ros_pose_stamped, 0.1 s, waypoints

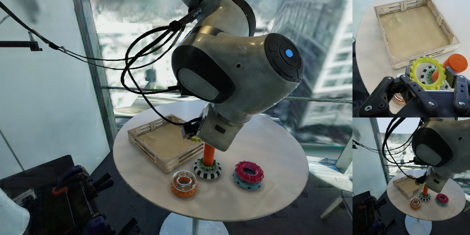R 532 -144 203, 23 63 -74, 95 -31 4, 65. Camera 207 -444 489, 55 69 -47, 78 -62 0
pose: {position: {x: 0.5318, y: -0.1435, z: 0.2033}, orientation: {x: -0.752, y: -0.552, z: -0.301, w: 0.197}}
gripper: {position: 0.0648}

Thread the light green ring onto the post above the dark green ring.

pose: {position: {x: 0.5960, y: -0.1419, z: 0.2527}, orientation: {x: -0.751, y: -0.544, z: -0.302, w: 0.221}}
gripper: {position: 0.0351}
